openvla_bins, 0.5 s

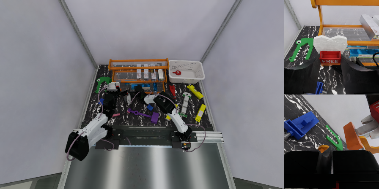R -194 -11 1003, -100 2 1, -3 -91 -42, 0. L -211 -56 898, -2 -85 53, 100 -3 0, 47. Camera 975, -1 -49 -87

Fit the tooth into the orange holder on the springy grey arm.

124 124 119 120 129 126 0 128 133 130 141 128 129 10
